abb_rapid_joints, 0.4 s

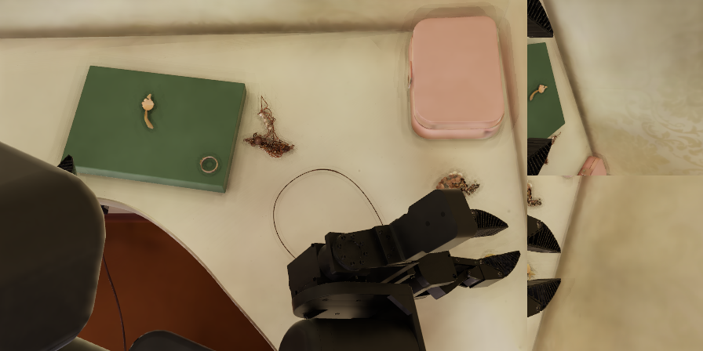R joints 18 -11 22 -119 -32 9 -80, 354 -285 64, 53 -66 -53, -78 -62 0, 29. L joints 73 13 6 -147 10 -4 -1, 257 225 190, 94 -15 -30, -15 -99 2, 105. Camera 68 -185 870, 31 22 -93, 38 -92 -9
T_ROB_R: MoveAbsJ [18.4,-11.4,22.5,-118.9,-32.4,9.4,-80.1], vmax, fine, tool0;
T_ROB_R: g_MoveTo 28.9;
T_ROB_L: MoveAbsJ [73.1,12.7,6.4,-147.2,9.8,-3.6,-0.8], vmax, fine, tool0;
T_ROB_L: g_MoveTo 105.2;

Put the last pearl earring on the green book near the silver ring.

T_ROB_R: MoveAbsJ [18.7,-11.3,22.3,-118.4,-32.1,8.7,-80.0], vmax, fine, tool0;
T_ROB_R: g_MoveTo 29.9;
